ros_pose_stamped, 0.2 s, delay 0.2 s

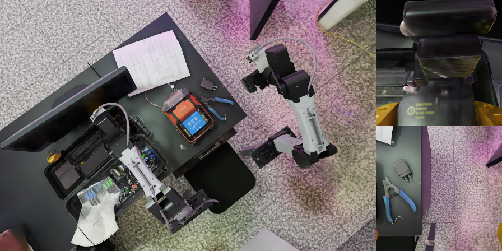R 280 -273 307, 47 0 -88, 2 -100 1, 94. L 461 269 150, 51 11 -85, 13 -99 -5, 57. Camera 168 108 1429, 9 -7 -99, -59 -81 0
right_pose: {position: {x: 0.2796, y: -0.2734, z: 0.3074}, orientation: {x: 0.970, y: 0.010, z: 0.244, w: 0.003}}
right_gripper: {position: 0.0940}
left_pose: {position: {x: 0.4613, y: 0.2691, z: 0.1496}, orientation: {x: -0.961, y: -0.056, z: -0.267, w: 0.044}}
left_gripper: {position: 0.0566}

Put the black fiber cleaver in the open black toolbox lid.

right_pose: {position: {x: 0.2797, y: -0.2734, z: 0.3076}, orientation: {x: 0.970, y: 0.010, z: 0.245, w: 0.003}}
left_pose: {position: {x: 0.4485, y: 0.2699, z: 0.1125}, orientation: {x: -0.968, y: -0.056, z: -0.241, w: 0.041}}
left_gripper: {position: 0.0156}
